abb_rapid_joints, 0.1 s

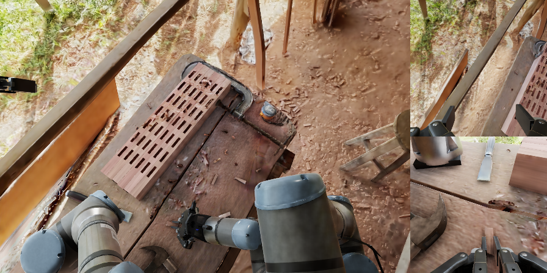R joints 9 -123 -150 47 79 11, 109 87 15, 8 70 -71, 99 -12 0, 14. L joints -44 -54 -111 -86 71 41, 371 467 413, 45 -1 -89, 2 -100 2, 88. Camera 41 0 1004, 37 1 -93, 7 -100 2
T_ROB_R: MoveAbsJ [9.3,-122.8,-150.3,46.7,78.9,11.3], vmax, fine, tool0;
T_ROB_R: g_MoveTo 14.1;
T_ROB_L: MoveAbsJ [-43.7,-53.9,-110.8,-86.4,70.7,41.4], vmax, fine, tool0;
T_ROB_L: g_MoveTo 87.6;

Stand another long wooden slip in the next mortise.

T_ROB_R: MoveAbsJ [8.8,-117.2,-150.3,41.1,79.1,10.2], vmax, fine, tool0;
T_ROB_R: g_MoveTo 0.5;
